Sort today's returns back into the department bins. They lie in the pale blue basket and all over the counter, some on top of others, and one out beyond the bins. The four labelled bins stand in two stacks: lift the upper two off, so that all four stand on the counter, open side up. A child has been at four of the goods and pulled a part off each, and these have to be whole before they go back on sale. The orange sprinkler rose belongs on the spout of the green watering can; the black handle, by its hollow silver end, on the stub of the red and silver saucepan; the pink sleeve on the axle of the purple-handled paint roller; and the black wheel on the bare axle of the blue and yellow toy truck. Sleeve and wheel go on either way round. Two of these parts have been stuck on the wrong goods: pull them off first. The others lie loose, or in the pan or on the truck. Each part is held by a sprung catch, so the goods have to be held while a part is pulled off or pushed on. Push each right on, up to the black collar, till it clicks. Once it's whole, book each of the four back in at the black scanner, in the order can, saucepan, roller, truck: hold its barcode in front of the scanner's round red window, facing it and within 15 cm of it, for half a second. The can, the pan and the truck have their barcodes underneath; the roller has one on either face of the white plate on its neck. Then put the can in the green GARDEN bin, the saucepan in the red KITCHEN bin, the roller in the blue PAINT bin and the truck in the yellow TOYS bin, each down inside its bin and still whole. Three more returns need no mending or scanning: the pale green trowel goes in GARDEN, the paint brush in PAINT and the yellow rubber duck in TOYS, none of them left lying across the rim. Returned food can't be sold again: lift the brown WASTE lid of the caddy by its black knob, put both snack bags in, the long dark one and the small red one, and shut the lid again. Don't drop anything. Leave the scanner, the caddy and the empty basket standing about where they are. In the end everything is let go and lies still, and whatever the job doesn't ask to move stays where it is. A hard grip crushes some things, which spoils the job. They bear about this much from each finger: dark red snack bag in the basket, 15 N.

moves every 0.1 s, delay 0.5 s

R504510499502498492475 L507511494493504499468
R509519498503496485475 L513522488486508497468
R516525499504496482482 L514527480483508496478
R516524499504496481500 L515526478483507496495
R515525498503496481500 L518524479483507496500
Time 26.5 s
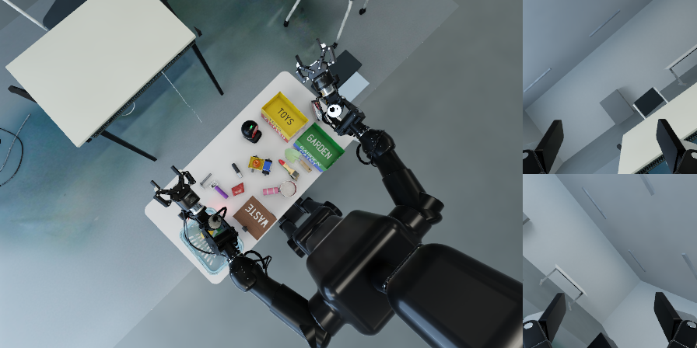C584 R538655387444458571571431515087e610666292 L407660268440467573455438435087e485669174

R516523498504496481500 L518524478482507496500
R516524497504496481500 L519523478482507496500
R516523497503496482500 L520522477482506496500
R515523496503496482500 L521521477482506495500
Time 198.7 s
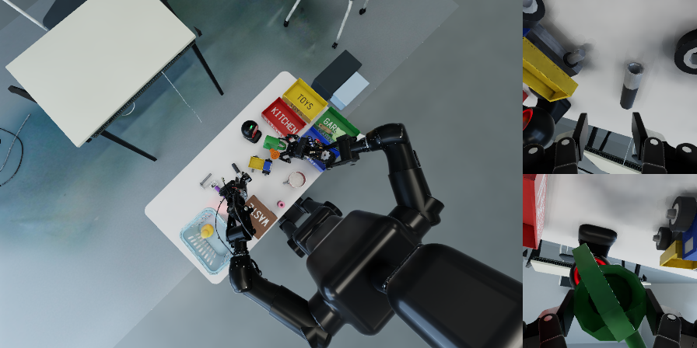C584 R518728311423553534467512406069e610649297 L472740272493579561579466552045e483663176

R502504499498503500490 L499509502499500503500
R502504499498503500490 L499509501
R501503499498503501490 L500508502499500502500
R501504499498503501490 L499509501498500503500
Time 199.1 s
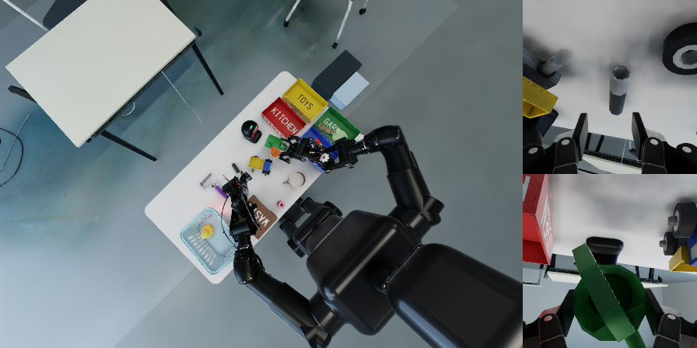C584 R520731312426555539457507410069e610653296 L469745274486580558582477553045e486665181

R501503500 L501507501
L502504500
Re496496500 L502502499
Re496496500 L501502499
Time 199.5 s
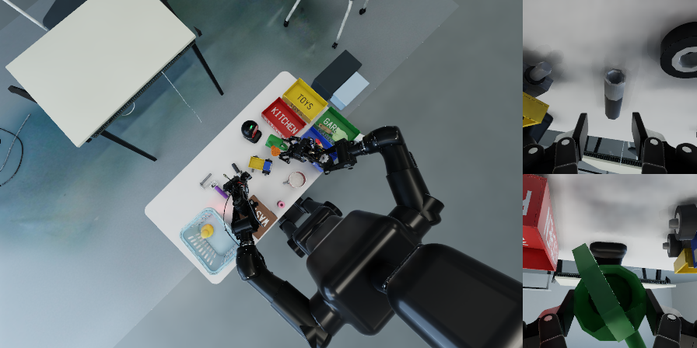C584 R521733312428555542452504412069e610654296 L468748275482580557582480553045e489666184

R498498498 L501501499
R499499499
hold
hold
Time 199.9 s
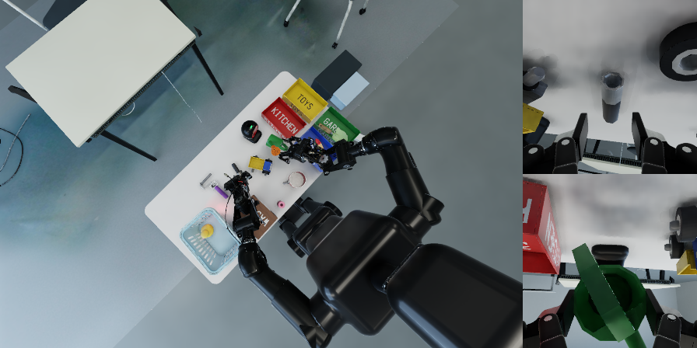C584 R522734312429556543450502413069e610655296 L468750275481581556583483554045e490667185

hold
hold
hold
R503492504495505503490 L499506502
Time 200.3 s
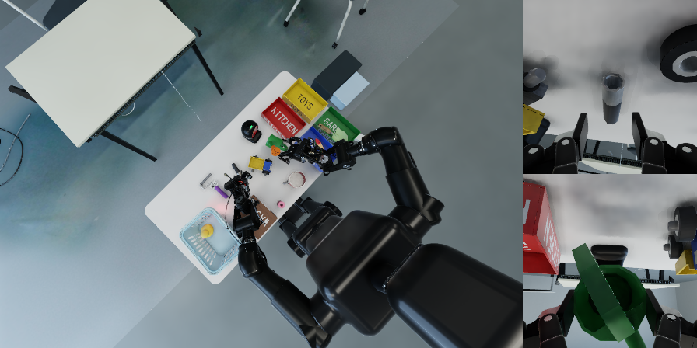C584 R521734312428556542450502413069e609654296 L468750275481581556583483554045e490667185

R505485507489511506490 L499511504
R508481512487513507490 L501514505
R510483512488513507490 L502514506500501499500
R513486512488514507490 L501512505
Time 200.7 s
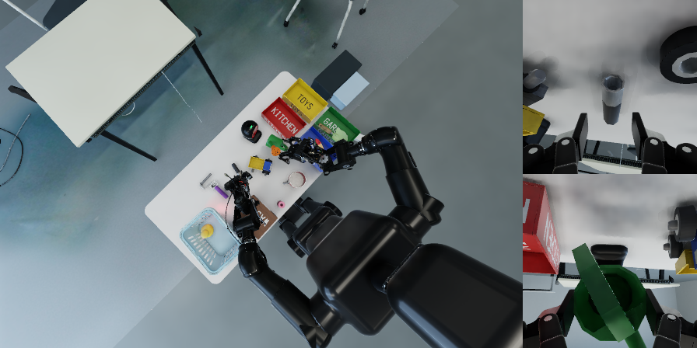C584 R521734312428556542450502413069e609654296 L468750275481581555583483554045e490667185

R515490511488514506490e513491502 L501510505
R516492512488514506490e513491502 L502505503500500500460
R514490512488513507490 L503502502500500500460
R515492512488514507490 L502500501501501500466
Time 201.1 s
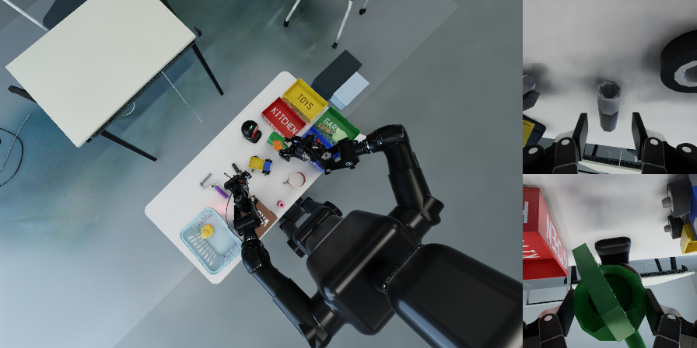C584 R523729314430557544439485422069e613652297 L467754276481581556583483554045e494669188

R519496513488514506490 L501500501501500500478
R519497512489514506490 L500500500500500500478
R519497512489515506490 L500500500500500500478
R519498511488514506490
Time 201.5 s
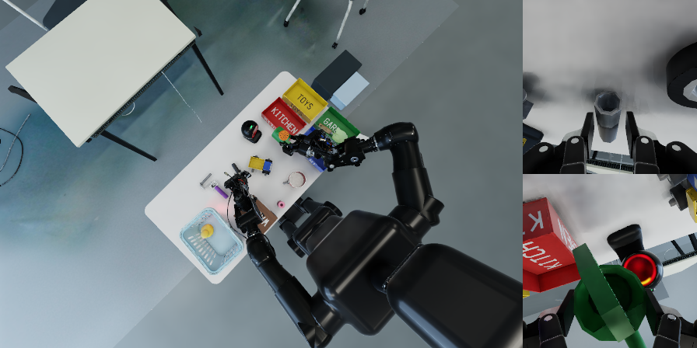C584 R529725318434559547428466440069e619649298 L467757277481581555583483553028e499672192

R519498511489514507490
R521499512489515507490 L500490501
R521500511489515506490 L500480501
R520499512489515506490 L498472501
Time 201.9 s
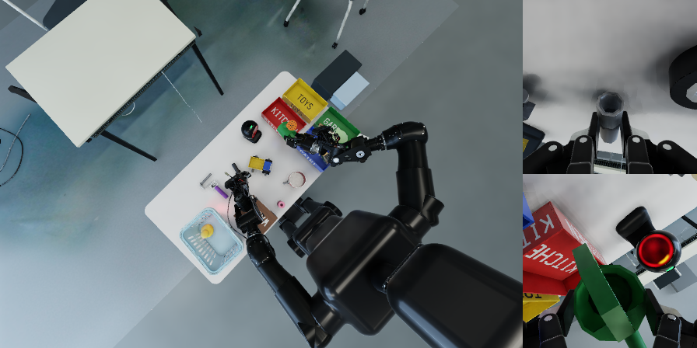C584 R535723322438561550422451462069e625649298 L467757277481581556583482553023e498672192

R519499511489515507490 L496472500
R520500511490515507490 L497482501
R521500510490515506490 L497492501
R521500510490515506490 L499498500
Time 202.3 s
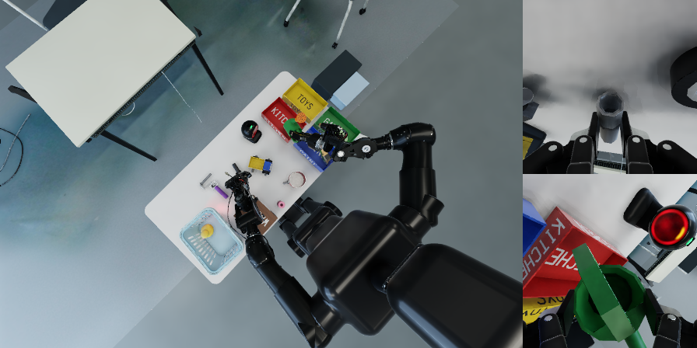C584 R542722326442563551422439488068e632649297 L468755277482581556583483553023e497671191

R520500510490515507490
R514501506494509504490
R512501505496508503490
R511500505495509504490
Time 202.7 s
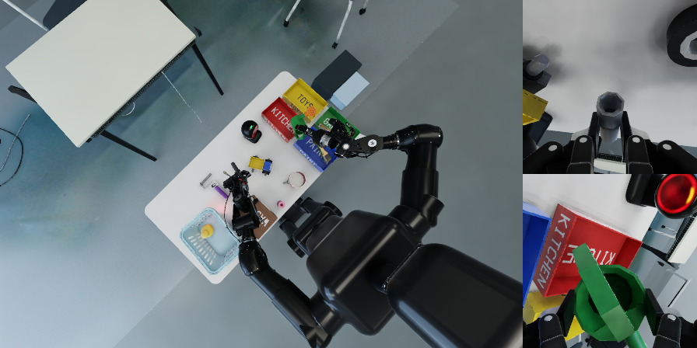C584 R549721330447566553429431514068e637650295 L468747277481581556583483553023e491666187

R512500506494509504490
R509501504496505502490
R508500505498505502490
R508500504497506503490
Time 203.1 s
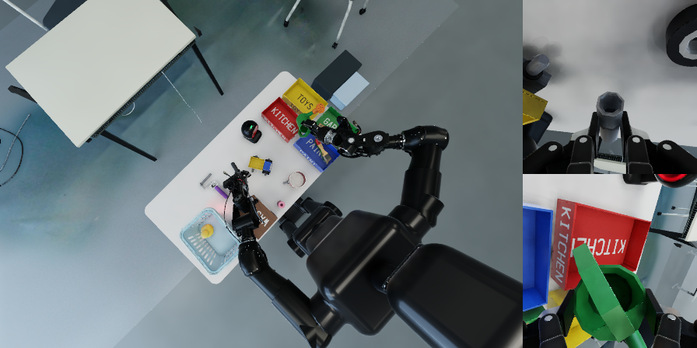C584 R555721333451568554439429534068e642650294 L467747277481581556583483553023e491666187

R508500504497506503490
R509500504497506502490
R508500504496506502490
R506500503498504502490
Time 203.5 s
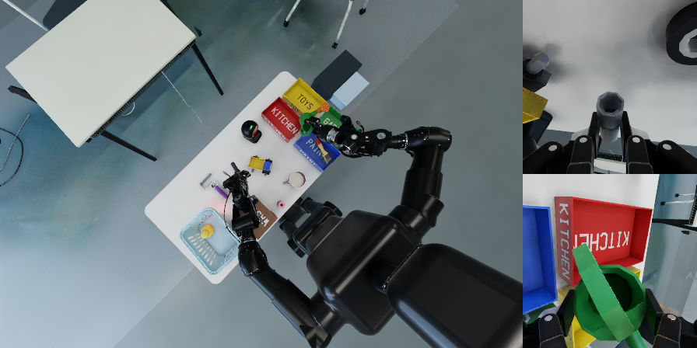C584 R558721334453570554446429545068e644650293 L467747277481581556583482553023e490666187

R503500502
R502501500
hold
hold
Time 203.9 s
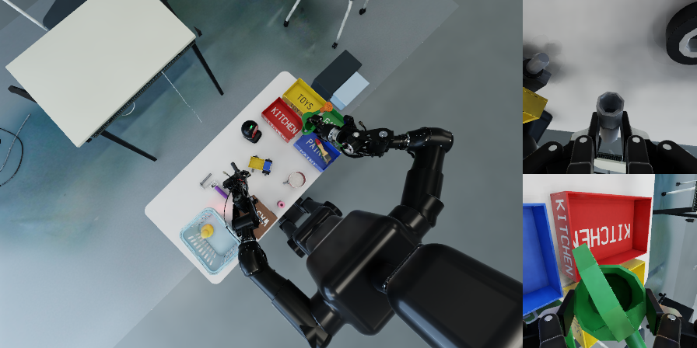C584 R561721335455571555453429552068e645651293 L467747277481581556583482553023e490666187

R508500503496507503490
R515500506492513506490
R519501508491515507490
R520502509492516506490
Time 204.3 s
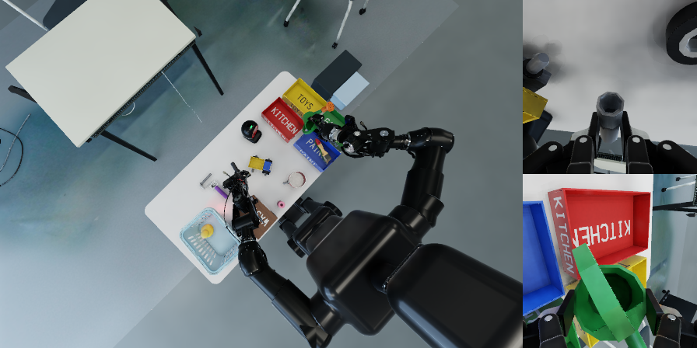C584 R562721336456571555455429554068e646651292 L467747277481581556583482553023e490666187

R520502509492517506490
R518501509492516507490
R518498511494516507490
R518499510493516507490
R519502507493516506490
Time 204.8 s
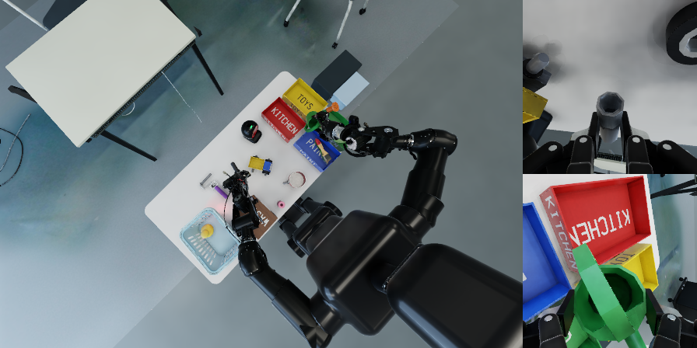C584 R566721337459573555472433568068e649651291 L467747277481581556583482553023e490666187

R518500509493517506490
R519502508493516506490
R517498510494516507490
R518501508494517507490
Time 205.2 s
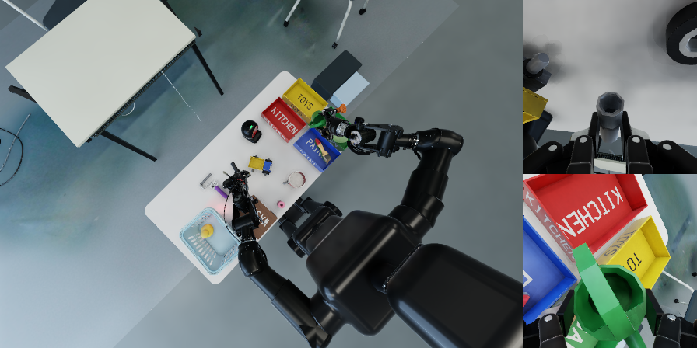C584 R573722340464575555496440580068e651648290 L467747277481581556583482553023e490666187

R518503507493517506490
R518503506493517506490e501489500
R518502507494517507490e501486501
R516497511495516507490
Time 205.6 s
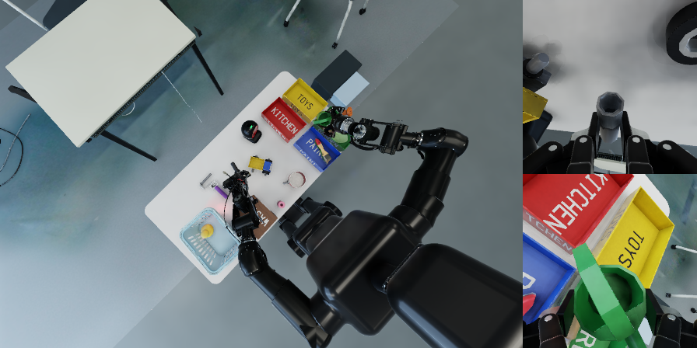C584 R579722343469578554521450584068e652647289 L467747277481581556583482553023e490666187

R516498510495516507490
R516501508495517507490
R517503507494517506490
R517503507494517506490e500493500
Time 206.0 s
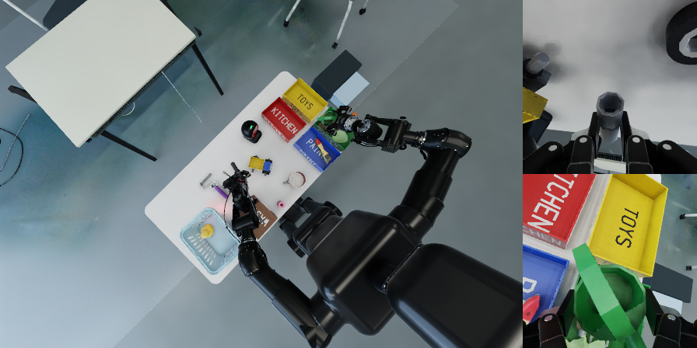C584 R586724344475582552546463581068e654645289 L467747277481581556583482553023e490666187

R517502507494517507490e500491500
R514499509496516506490
R512500509497514505490
R509502505497511504490
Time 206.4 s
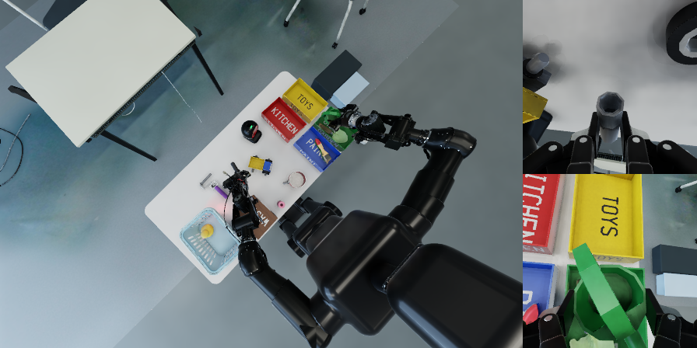C584 R591724347478583551568475569068e655643288 L467747277481581556583482553023e490666187

R506502502498506502490
R504502502498505502490
R505502503498506503490e498494501
R507502503498507504490e498493501
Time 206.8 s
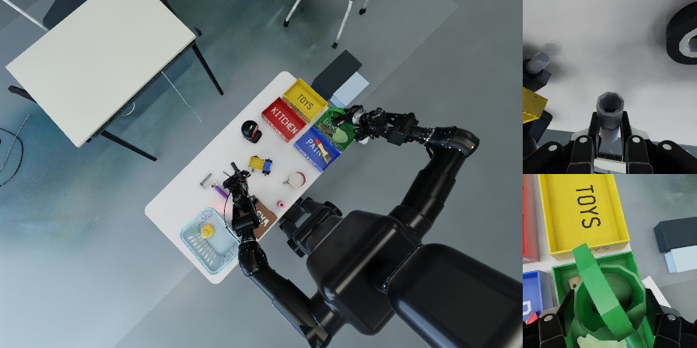C584 R597725349482586548584488553068e655642288 L467747277481581556583482553023e490666187

R506499505498508504490
R505499505499507503490
R503500503500503501490
hold
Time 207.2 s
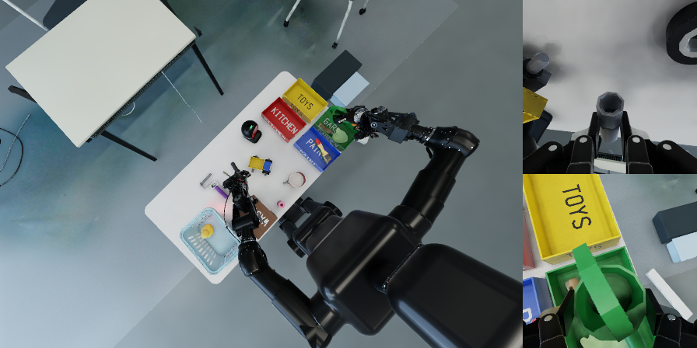C584 R599726350484587546589493544068e655642288 L467747277481581556583482553023e490666187

hold
hold
hold
R500510500500498500490
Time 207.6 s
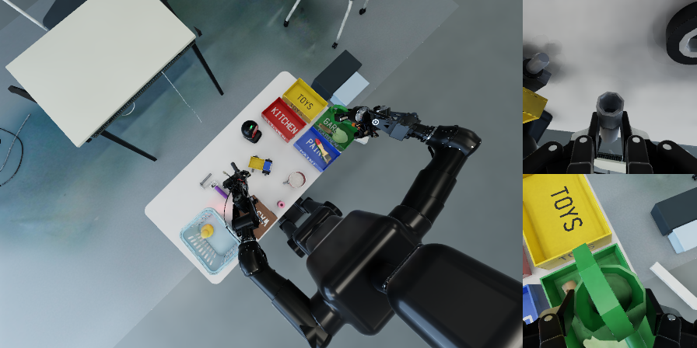C584 R601726351484587546593498536068e655640288 L467747277481581556583482553023e490666187

R499520499500496500490
R500528496
R500528497
R500528498
R500527498
R500521497
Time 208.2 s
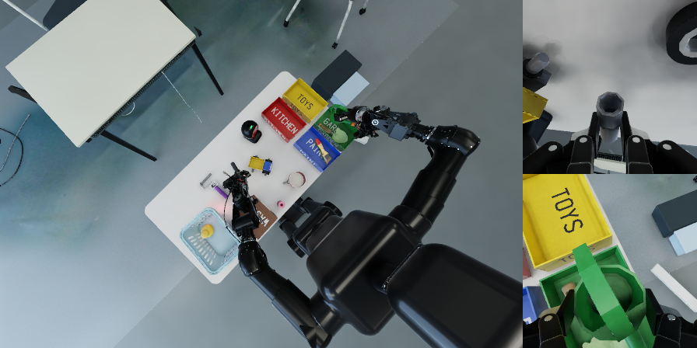C584 R601728352483587546593498538068e655641288 L467747277481581556583482553023e490666187

R499514497
R499507499500500500516
R500503499500500500516
R501501499500500500514
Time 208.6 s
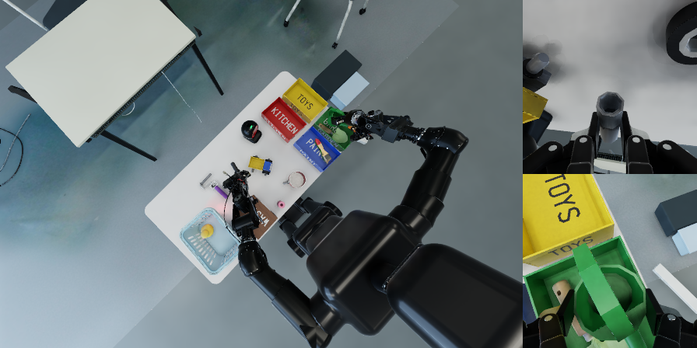C584 R601739352483587546592498539068e653646289 L467747277481581556583482553023e490666187

R501501499
hold
hold
hold
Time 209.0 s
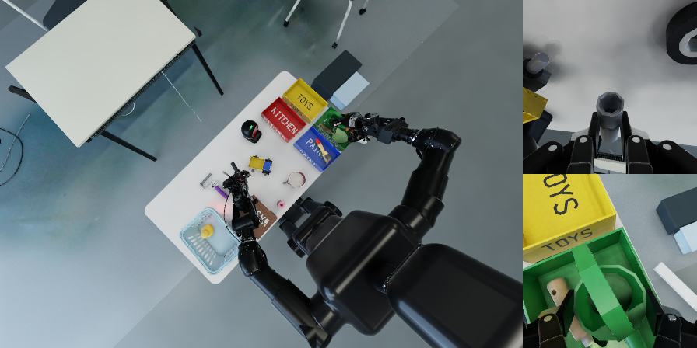C584 R601743351483587546592498539074e651649290 L467747277481581556583482553023e490666187

R502491497
R503482494
R503475494
R502473495
R501482499
R500492502
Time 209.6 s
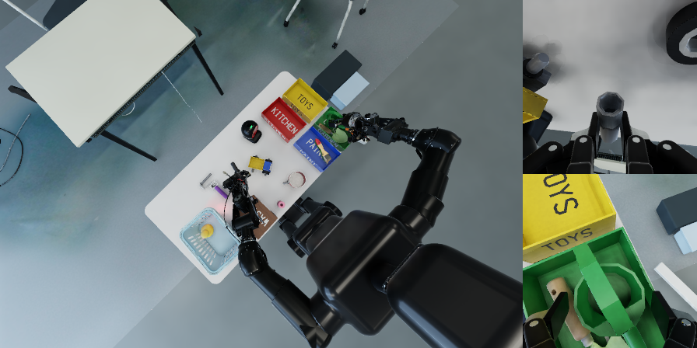C584 R601743351483587545592498539083e652649289 L467747277481581556583482553023e490666187

R499498501
R498498501
R498498501
R498499501
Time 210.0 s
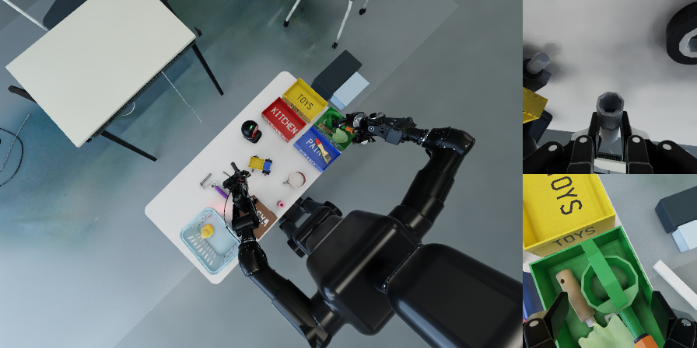C584 R603735348483588545592498539083e655643288 L467747277481581556583482553023e490666187

hold
hold
R496493495500498499460
R492486489499495499460
R489481487499494499461
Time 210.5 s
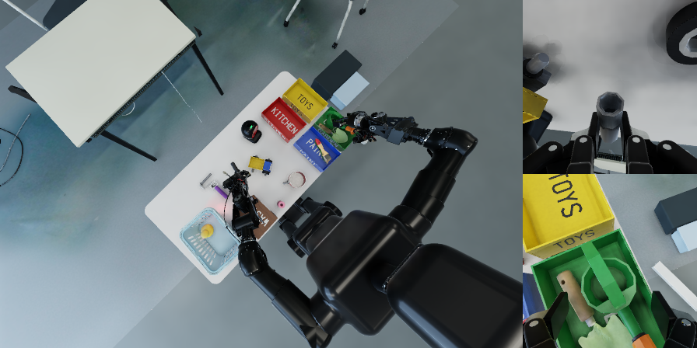C584 R603734348483587546592498539083e655642288 L467747277481581556583482553023e490666187

R491481487500494499480
R486482481499492498492
R483483476499491497500
R487489485500494499500
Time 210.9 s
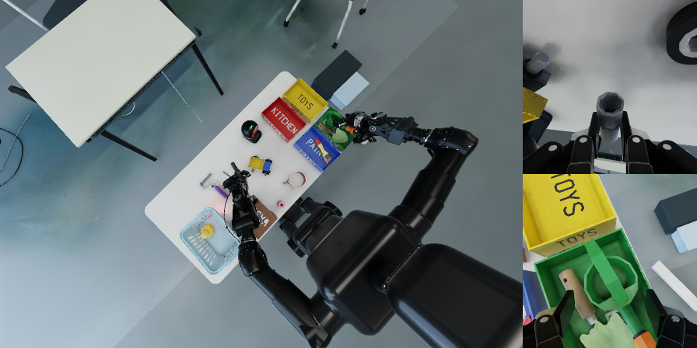C584 R602733347483588545591497541063e656641288 L467747277481581556583482553023e490666187

R487495483499493499500
R483498476498490498500
R477497470498488499500
R484498480498493499500e494495504
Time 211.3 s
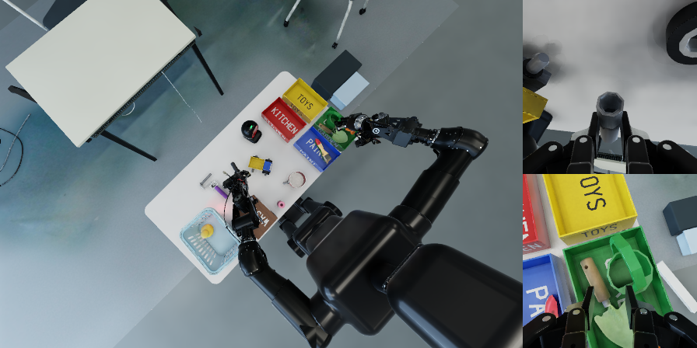C584 R597726339481589541587496550034e657638287 L467747277481581556583482553023e490666187

R485502480498493499500e492496505
R478501478499490499500
R475504470498488499500
R484505479498492499500
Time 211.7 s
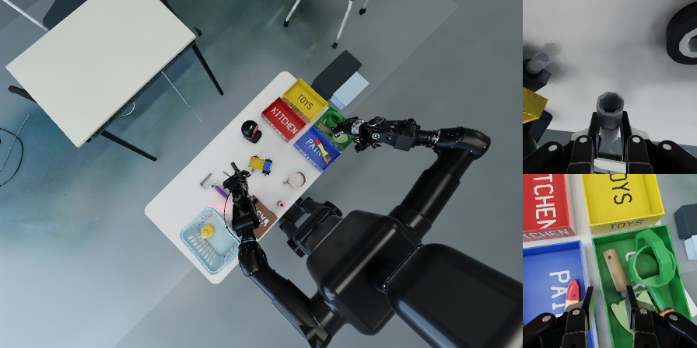C584 R591723331478590537580495560034e657637287 L467747277481581556583482553023e490666187

R485506478498493498500
R483508474498491498500
R477510467497488498500e480501510
R486508479498492498500e483495508
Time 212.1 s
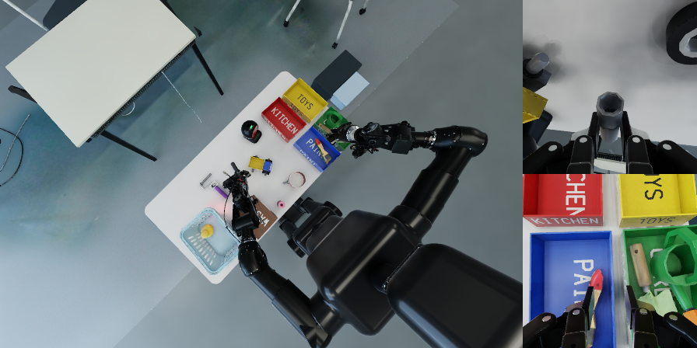C584 R584724321476592532572495569034e654636289 L467747277481581556583482553023e490666187

R480502482499492500500
R479506476499491499500
R479511467498489498500
R486508476498493499500e480498507
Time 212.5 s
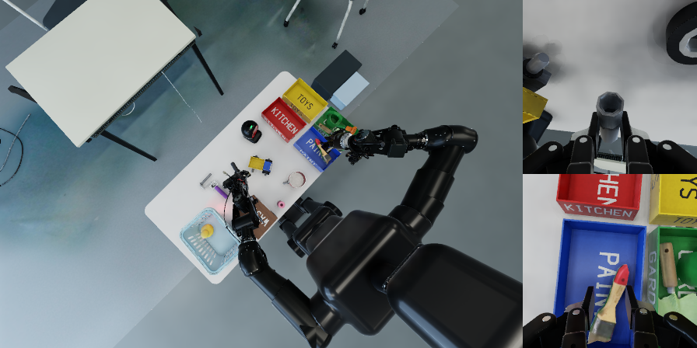C584 R578727311475593526563496577034e650639291 L467747277481581556583482553023e490666187

R486508477498493499500e477495507
R479506476499490499500
R477509469498488498500
R486508478498493498500
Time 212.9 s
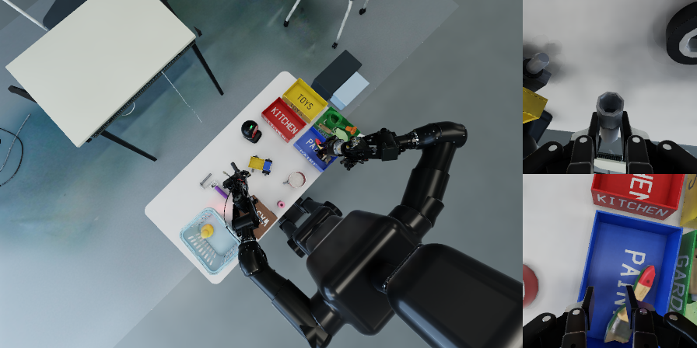C584 R571729303474594522554496584034e643640294 L467747277481581556583482553023e490666187

R487509478498493499500e474497504
R485510478499492499500e470496503
R482508477500491499500
R486507480499493499500
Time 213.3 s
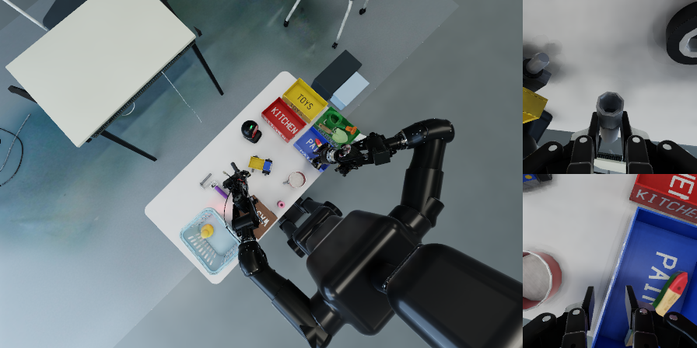C584 R564733293474595516544497590034e634640297 L467747277481581556583482553023e490666187

R492507486499495499500
R495508490499497499500e479492499
R496509492500497499500e477489499
R493505495501497500500
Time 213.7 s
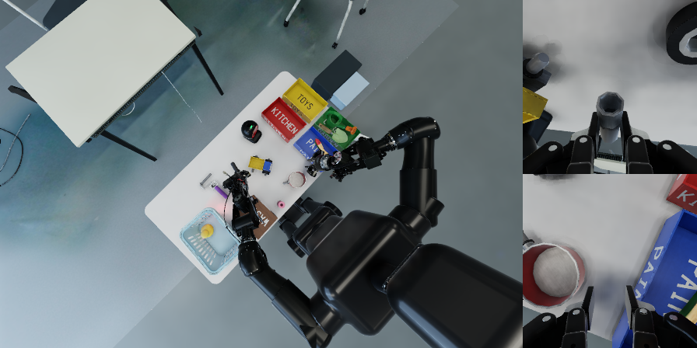C584 R559736284474596512534498594034e624641298 L467747277481581556583482553023e490666187

R494505495500498500500
R497506494500498499500
R498507494e483493497
R498508494499498499500e481490497
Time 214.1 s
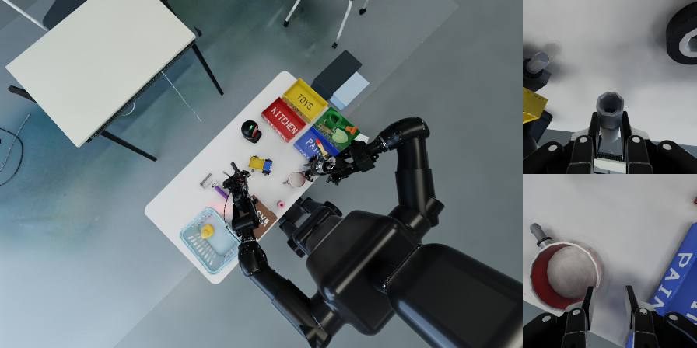C584 R556739279475596509529499596034e617641298 L467747277481581556583482553023e490666187

R495504497500497500500
R497502499
hold
hold
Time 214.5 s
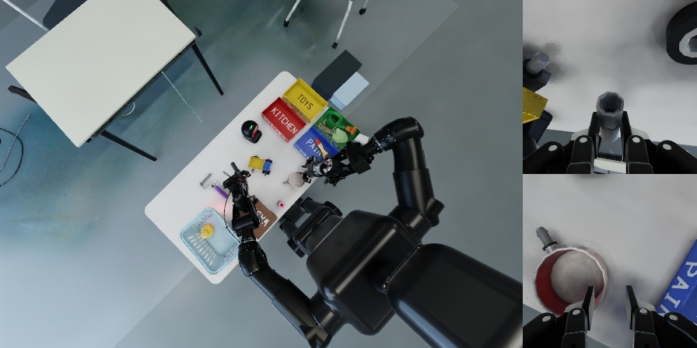C584 R554741277475596509527499596034e612640298 L467747277481581556583482553023e490666187

hold
hold
hold
R499509500
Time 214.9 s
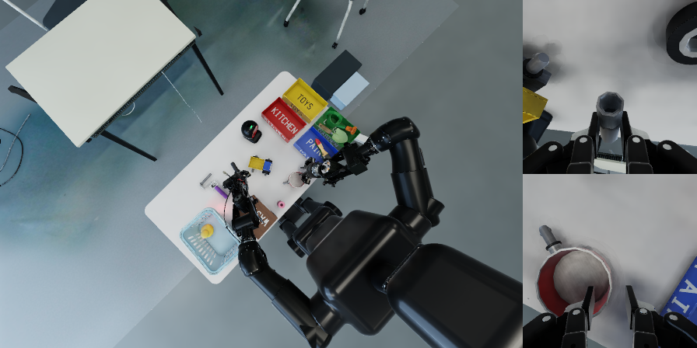C584 R553743276475596508525499597034e607638297 L467747277481581556583482553023e490666187

R498518500
R499523499
R499523498e484509495
R500518499e484504495
R498511499
R498504500500500500466
R501502499500501500466
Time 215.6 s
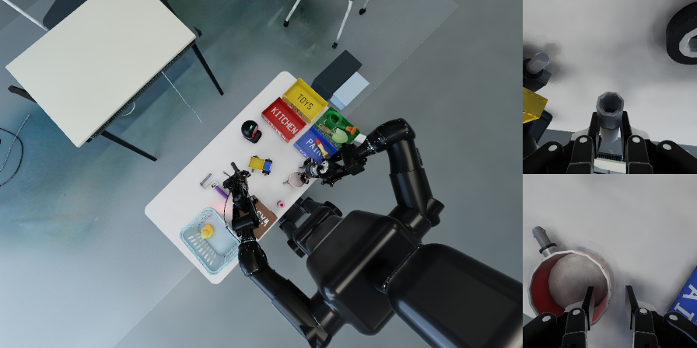C584 R552747276474596508525498597034e605640297 L467747277481581556583482553023e490666187

R501501499500501500478
R502501499
R502501499
R502501499
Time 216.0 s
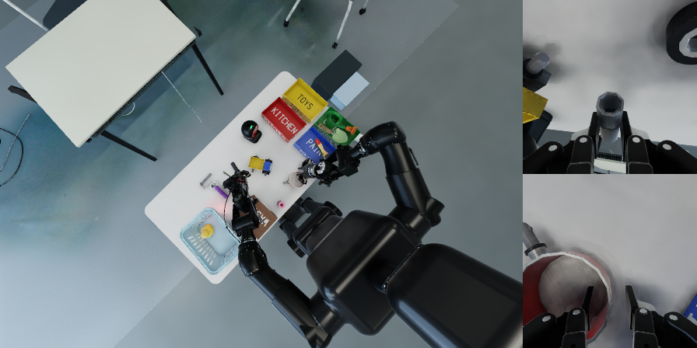C584 R551753276475596508525499597028e601643295 L467747277481581556583482553023e490666187

R502491499
R502481499
R497473502e500474500
R495472503e500472498
